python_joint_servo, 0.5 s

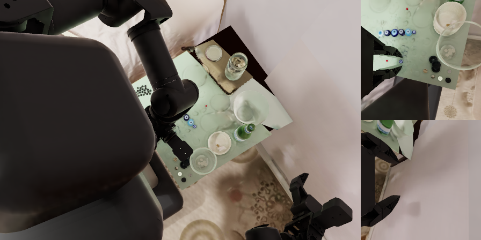R joints 9 -9 -17 -115 10 45 40, 469 -337 159, 78 22 -59, 27 -96 0, 94. L joints -56 22 -108 -107 94 66 48, 158 49 14, 0 0 -100, -98 -19 -1, 25. Camera 137 -102 986, 10 17 -98, 85 -52 0
right.servo_j([0.163, -0.150, -0.295, -2.010, 0.177, 0.780, 0.706])
right.gripper.move(0.094)
left.servo_j([-0.980, 0.390, -1.893, -1.860, 1.642, 1.151, 0.835])
left.gripper.move(0.025)

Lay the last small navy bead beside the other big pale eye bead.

left.servo_j([-0.982, 0.387, -1.893, -1.854, 1.639, 1.153, 0.820])
left.gripper.move(0.005)
